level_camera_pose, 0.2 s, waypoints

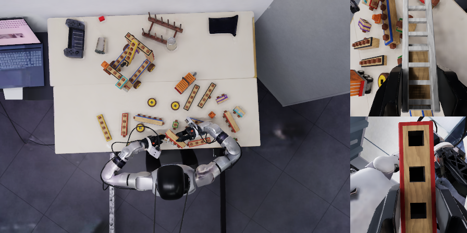R 10 1312 -53, -92 -21 -33, -36 80 49, 31. L -61 1402 -57, 79 58 21, -33 68 -66, 31. Camera 1505, 0 100 5, 100 0 0
R502828237408479467464580549031 L485850236579558521467568434031

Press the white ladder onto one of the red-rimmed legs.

R502827238408477468464581546000 L484844235583551521458584466000
